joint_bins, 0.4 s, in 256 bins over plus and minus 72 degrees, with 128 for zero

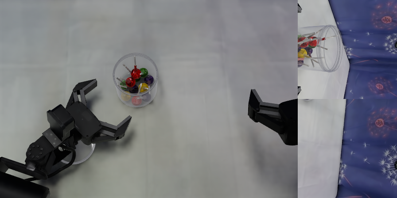R joints 21 -10 -10 -160 -19 80 -2, 360 -236 238, 81 8 -58, 12 -99 3, 107. L joints 8 21 -20 -86 10 -14 -29, 405 65 72, 64 -75 -17, -76 -65 0, 107. Camera 157 8 862, 29 -1 -96, -5 -100 0

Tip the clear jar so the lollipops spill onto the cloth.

128 128 128 128 128 128 128 255 126 128 126 130 128 128 129 255
